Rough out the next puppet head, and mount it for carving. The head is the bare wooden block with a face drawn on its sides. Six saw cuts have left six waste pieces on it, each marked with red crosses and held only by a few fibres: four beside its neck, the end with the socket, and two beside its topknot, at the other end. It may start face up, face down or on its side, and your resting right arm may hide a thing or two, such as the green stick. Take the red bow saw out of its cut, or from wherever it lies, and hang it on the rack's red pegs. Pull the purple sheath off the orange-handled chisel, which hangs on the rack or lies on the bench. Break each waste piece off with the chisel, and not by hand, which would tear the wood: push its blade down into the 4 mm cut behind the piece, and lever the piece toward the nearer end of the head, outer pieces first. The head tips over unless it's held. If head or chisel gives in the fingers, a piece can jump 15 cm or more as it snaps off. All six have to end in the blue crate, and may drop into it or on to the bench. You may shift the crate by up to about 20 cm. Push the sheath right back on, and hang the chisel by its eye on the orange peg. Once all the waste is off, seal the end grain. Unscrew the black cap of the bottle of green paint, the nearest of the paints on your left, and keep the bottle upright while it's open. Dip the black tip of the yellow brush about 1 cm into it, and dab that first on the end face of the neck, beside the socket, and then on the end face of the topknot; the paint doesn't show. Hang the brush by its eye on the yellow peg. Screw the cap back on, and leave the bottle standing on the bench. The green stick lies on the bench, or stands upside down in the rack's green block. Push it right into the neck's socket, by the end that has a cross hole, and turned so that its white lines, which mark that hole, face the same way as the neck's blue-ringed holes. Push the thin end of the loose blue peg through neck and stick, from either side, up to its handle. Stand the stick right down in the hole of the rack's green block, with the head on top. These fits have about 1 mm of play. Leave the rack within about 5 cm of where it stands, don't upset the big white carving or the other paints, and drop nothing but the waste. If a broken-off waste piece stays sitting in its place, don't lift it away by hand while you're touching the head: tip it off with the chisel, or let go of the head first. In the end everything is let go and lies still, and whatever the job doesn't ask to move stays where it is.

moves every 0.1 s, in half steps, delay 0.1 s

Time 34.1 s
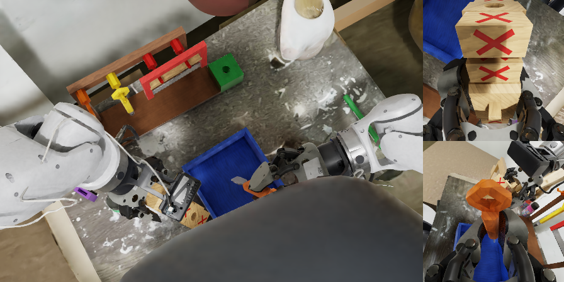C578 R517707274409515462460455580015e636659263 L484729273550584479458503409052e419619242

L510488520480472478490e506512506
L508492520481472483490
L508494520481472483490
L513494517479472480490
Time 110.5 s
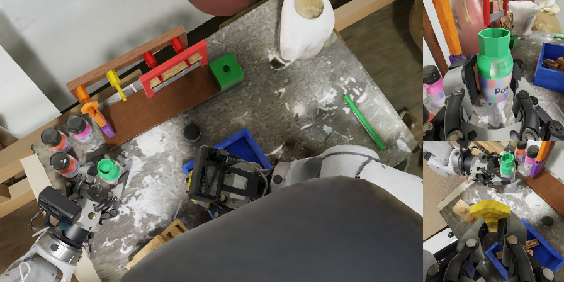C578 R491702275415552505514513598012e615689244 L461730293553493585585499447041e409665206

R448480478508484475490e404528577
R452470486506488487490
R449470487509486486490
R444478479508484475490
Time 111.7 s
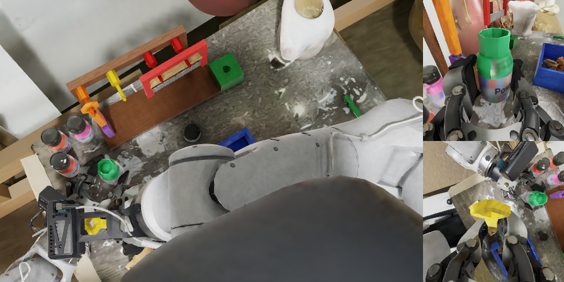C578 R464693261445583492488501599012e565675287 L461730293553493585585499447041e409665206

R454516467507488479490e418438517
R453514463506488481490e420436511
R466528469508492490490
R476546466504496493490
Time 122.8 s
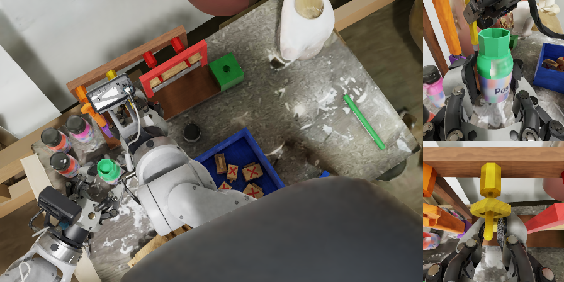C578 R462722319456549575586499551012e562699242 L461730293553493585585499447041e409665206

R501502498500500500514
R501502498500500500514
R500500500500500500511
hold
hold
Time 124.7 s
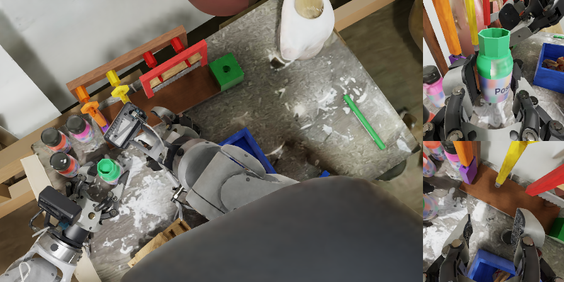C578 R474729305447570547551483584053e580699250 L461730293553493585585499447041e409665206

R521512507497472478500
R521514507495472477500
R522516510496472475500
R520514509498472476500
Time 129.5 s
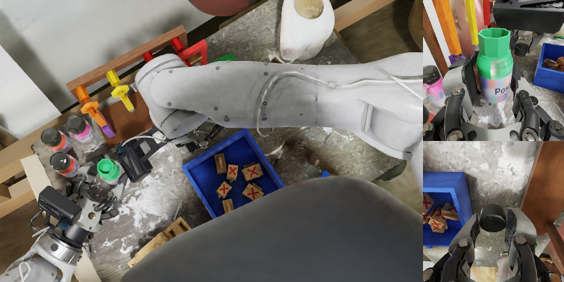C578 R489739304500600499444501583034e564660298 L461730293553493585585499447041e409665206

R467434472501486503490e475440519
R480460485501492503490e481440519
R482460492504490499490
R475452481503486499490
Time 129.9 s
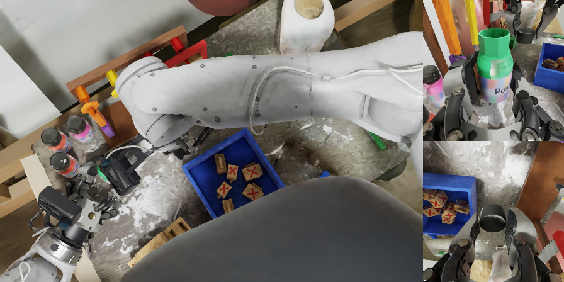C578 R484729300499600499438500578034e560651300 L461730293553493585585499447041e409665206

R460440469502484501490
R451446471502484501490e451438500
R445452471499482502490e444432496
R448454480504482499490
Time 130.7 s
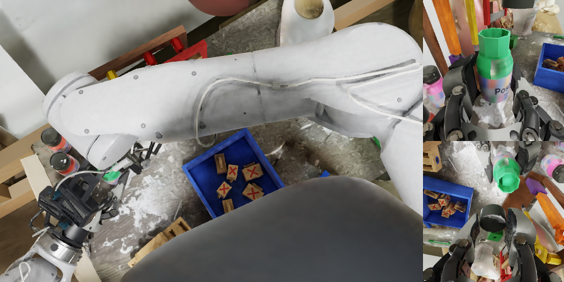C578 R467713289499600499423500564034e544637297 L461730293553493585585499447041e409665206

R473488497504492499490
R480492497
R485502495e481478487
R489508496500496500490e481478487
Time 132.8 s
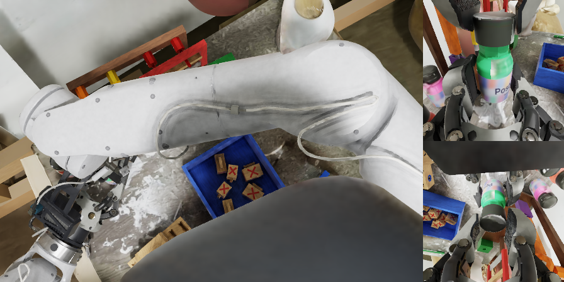C578 R458718286497600497418499558034e534631292 L461731293553493585585499447041e409666205

R502516501
R502514501
R501508503
R501506503
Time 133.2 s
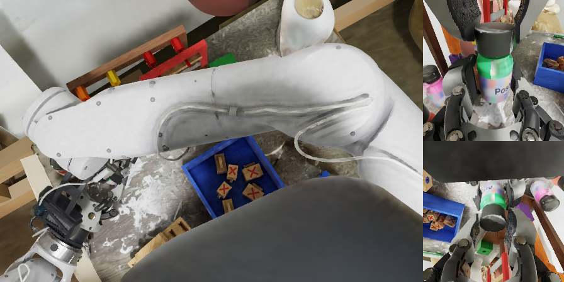C578 R458720286497600496418499558034e534633291 L461731293553493585585499447041e409666205

R501504503499540497490 L503498499
R502504501497580497490
R504502501497592497490
R502502501497592497490
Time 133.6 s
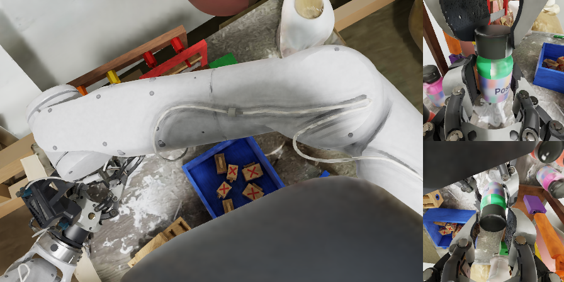C578 R458721286496600497446501584034e534634291 L461731292553493585585499447041e409666205

R502502501497592497490
R502502501497592497490
R502502501497590497490 L501498498
R502502501496592499490
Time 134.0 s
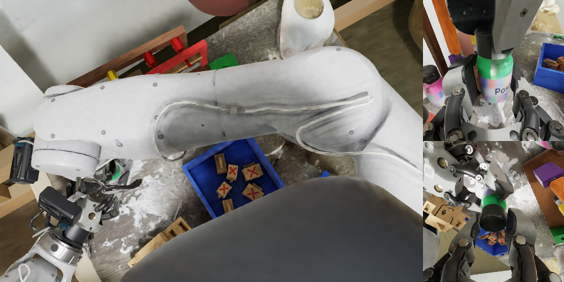C578 R458721286497600498513503599034e534637291 L461731292553493585585499447041e409666205

R501502503496594499490
R501502503496592499490
R499502502498552499490
R500504500498512499490
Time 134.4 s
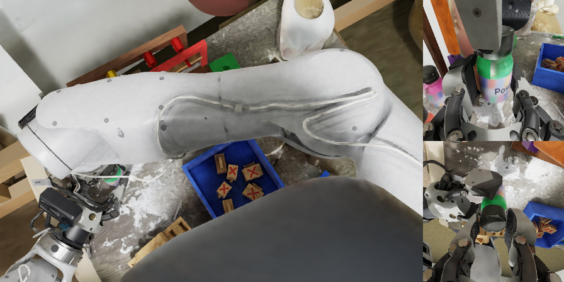C578 R457721286496600498569504572034e535640291 L462730292553493585585499447041e409666205

hold
hold
hold
hold
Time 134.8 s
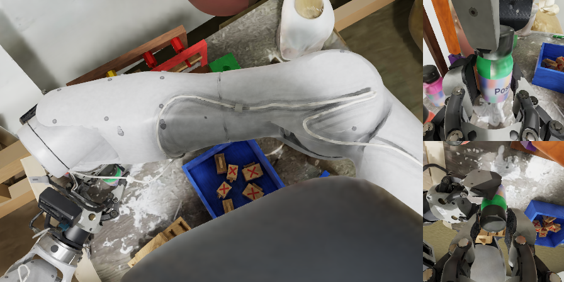C578 R457721286496600498571504571034e535641291 L462731292553493585585499447041e409666205

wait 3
L500500500502500501522
L500500500502500501522
L500500500500500500519
L499506497
L499506497
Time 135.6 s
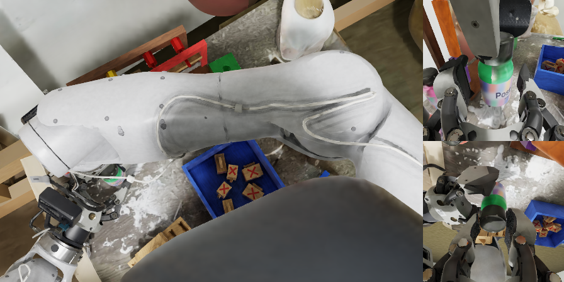C578 R457721286497600498571504570034e535641291 L462729292553492585585500447061e409666205

L499508497
L499508497
L484510473
L469514449
L469514430491502508500
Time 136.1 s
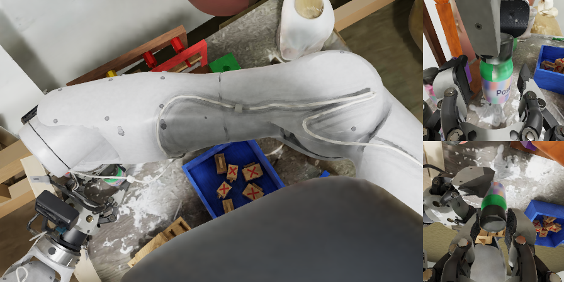C578 R457721286497600498571504570034e535641291 L460729290553491585585500447062e408665204

L481506426484504509500
L486500447487502508500
L503490448483504513500e467450449
Re499484502 L516482440474506521500e461428434
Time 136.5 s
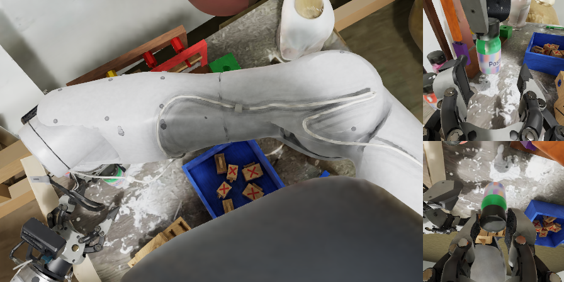C578 R457721286497600498571504570034e535641291 L457729277555501584584501445062e402657195

Re497484501 L507482460483502513500
R501498504 L509480461483504513500
L517484443474508521500
L508484458483504513500
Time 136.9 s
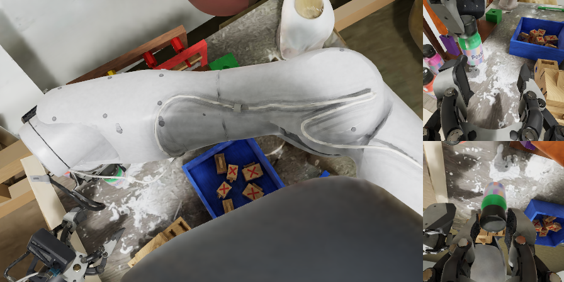C578 R457721286497600498571504570034e535639291 L460726268557521580581503441062e397646185

R501522484500490500490 L509482461485504514500
R501540465500482500490 L517482443476506521500
R503534467501486498490 L512482460483502511500
R503532467501486498490 L508486471487502508500
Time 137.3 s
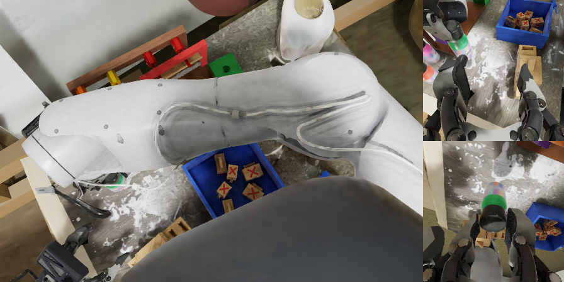C578 R458725282497600498566504575034e534641291 L462722259556537574578505438062e395635174

R502538469500482500490 L507496467483504511500
R504540463498482499490 L507490468488502511500
R504532470500486500490 L505494474490502509500
R501520479500492500490 L505498480492502504500
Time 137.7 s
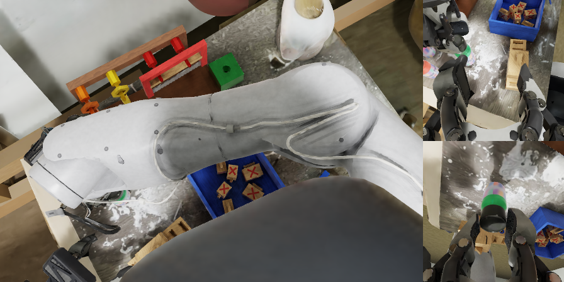C578 R458731277497600498558503582034e533644289 L464719253555547570577505436062e396630167

R501520485 L501502490
R500522494 L498506495
R501522496500498500490 L498506495
R499518496 L498506495
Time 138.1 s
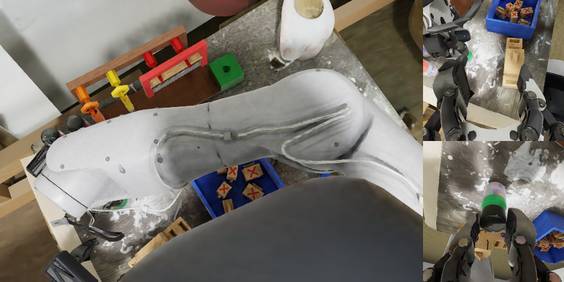C578 R458735275498600498556503583034e533646288 L465718252555548569576505436062e397629165

R500516494 L498508495
R500516494500498500490 L499506496
R499512496 L499506496
R499510497 L498506495
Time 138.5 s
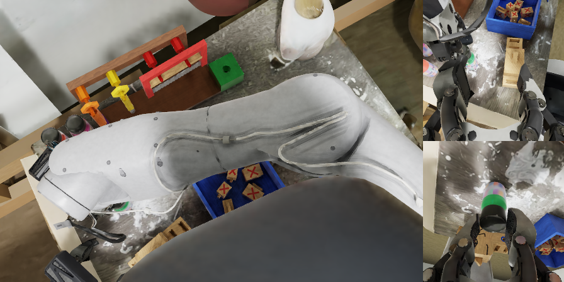C578 R458738274498600498555503584034e532648287 L464718252555548569576505436062e397629165

R499512497 L498508495
R501510498 L498508495
R501504498 L498506495
L498506495
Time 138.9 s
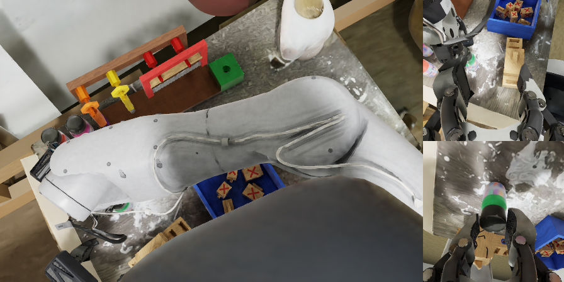C578 R458739274498600498555503584034e532648287 L464718252555548568576505436062e397629165

L498508495
L499508496
L499506496
L498506495
L498508495
L498508495
L498508495
L498506495
L498506495
L499506496
R498502499500500500521 L499506497
R498500499500500500521 L499506497
R500500500500500500518 L499506497
L497506497
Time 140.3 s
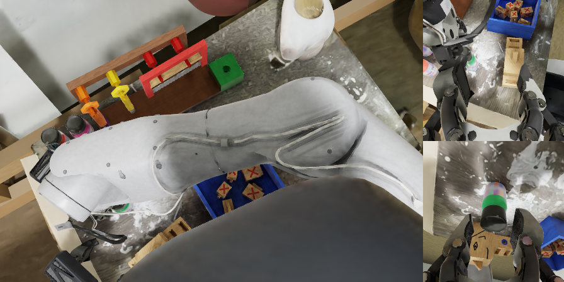C578 R458739274498600498554503584052e532649287 L465718252555548568576504436062e397629165

L497506497
L499504496
L499504496
R503474503 L499504497
R507446504500498500500 L499504497
R533454515504494501480 L503506499490500509512
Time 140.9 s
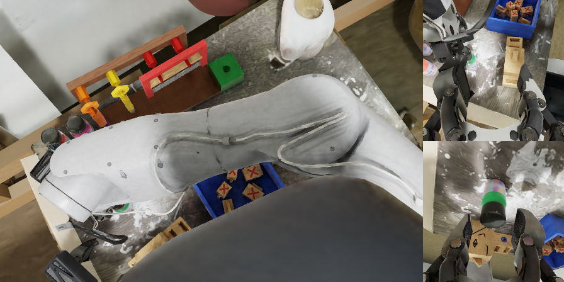C578 R459737274498600498554503584054e533647288 L464719252555548568576504436062e397629165

R557478526506490500480 L506510500482502515512
R566494529506490500488 L511500506482504515508
R566496529508490503500 L511500506482504515500
R571498526508490501500 L513500506484504516500
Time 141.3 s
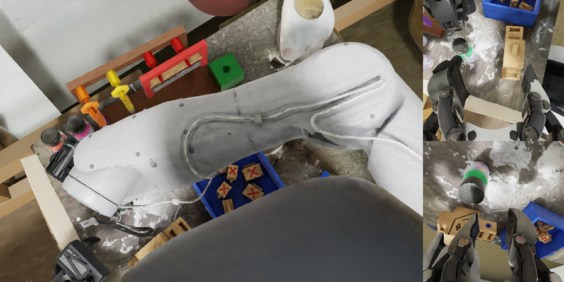C578 R469732278497600501548500588035e542642295 L465721252549562561575504434074e397628166

R573500529506492500500 L513502505484504516500
R571498528508490501500 L513502505482502515500
R573498529508490501500 L513502506482504515500
R569498526506490502500 L515500507484504516500
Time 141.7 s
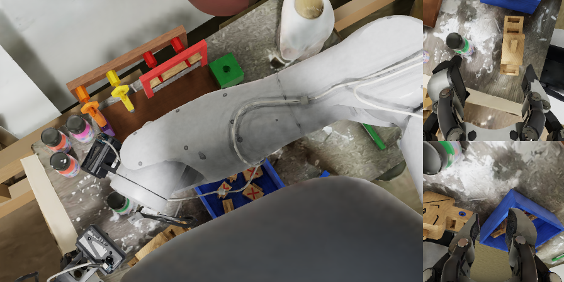C578 R483733283496600507541496591035e554639301 L467723252542575550574504433074e395630171

R569500528506490502500 L513500506484504516500
R571500528508490501500 L516502503482506515500
R571498526508490501500 L513502505483504518500
R571498526506490500500e571492507 L515502505483504518500
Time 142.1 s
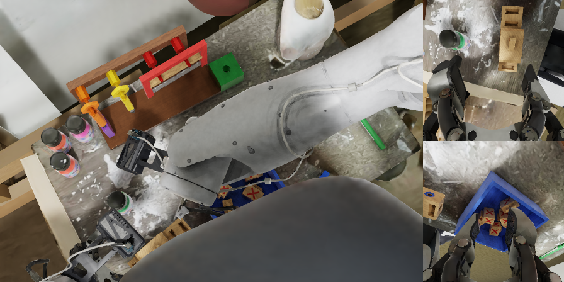C578 R497733287494599511533492594035e567636305 L468724253533586539572504431074e394632181

R571498526506490500500e575494504 L518504504482506515500
R573502523506492500500 L513504505482504515500
R573500523506492500500 L511506504482504517500e509522566
R571498526506492502500 L516508503482504517500e514526570
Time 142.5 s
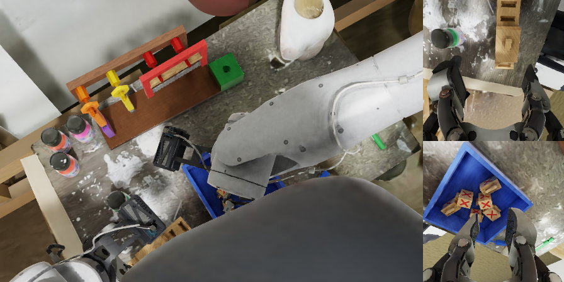C578 R511733292492598515526487596035e581633305 L471725253523594526570502428074e395635195

R569498528506492502500 L518510502484504516500
R571500526506492500500 L527514494479504518500
R571498526508490501500 L537520491476504521500
R544498515508468494500 L528512497487504513500
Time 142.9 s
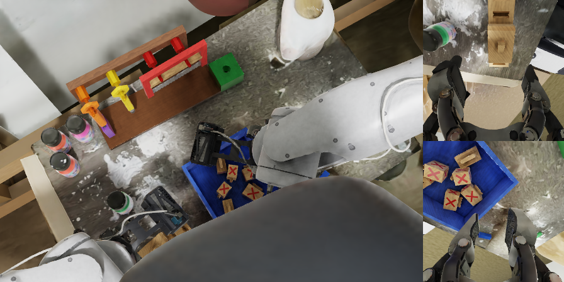C578 R525733297489598519518483597035e593629304 L475728252510599511568501427074e399639210

R517498506506448487500 L510504501497504503500
R501496504510422482500e482474504
R500498506511406480500e480472504
R503498503512404479500
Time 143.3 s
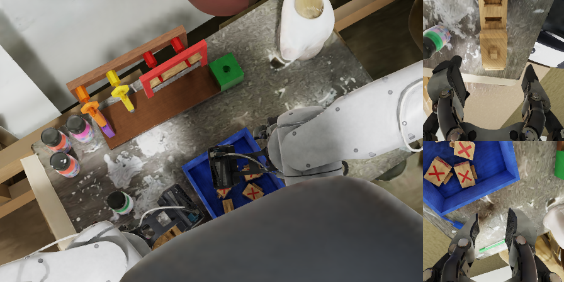C578 R528733298489597519470478593035e595624303 L477729252507599507567500426074e402641218

R502498505513402479500 Le501488509
R501498504512400479500 Le501486509
R501498504512402477500
R500496506513404479500e473472499
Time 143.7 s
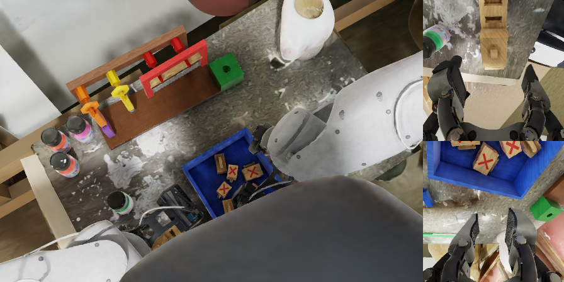C578 R529733299489598518413482546035e588616304 L477729252507600507567500426074e402640219

R500496506513402479500e478474497
R503498503510418482500
R503498503508434484500
R527504509507460492500
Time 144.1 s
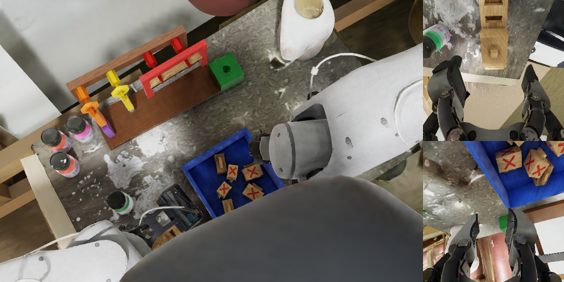C578 R529733299490598519402494481035e583611303 L477729252507600507567500426074e402640219

R550510519509482499500
R570516518506492500500
R572516518506492500500
R568514517506492500500
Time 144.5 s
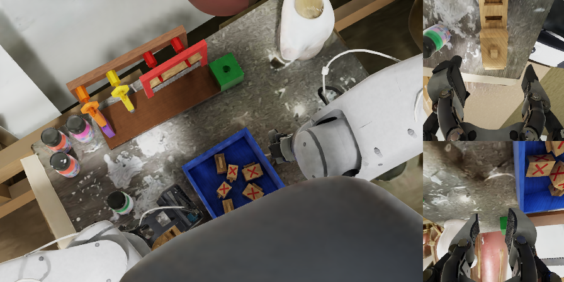C578 R538735303488597523407497465035e586608302 L477729252507600507567500426074e402639219

R566514516506492500500 Le502490507
R570516518506492502500 Le502490507
R568516519506492502500
R569516519506494500500
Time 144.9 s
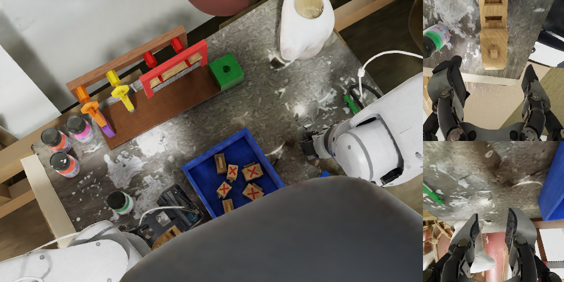C578 R551738306485595526410497457035e592607301 L477729252507600507567500426074e402638219

R571514522508492501500
R569514521508492501500
R567514521506492500500
R561514521506494500500
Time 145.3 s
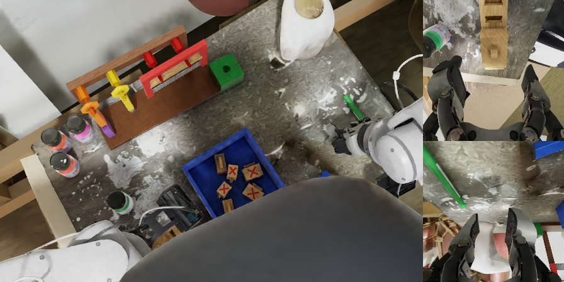C578 R564742309482594529413498451035e596607299 L477729252507600507567500426074e402638219

R555512519506496500500
R542510512506496500500
R527506507
R520506505502498501500
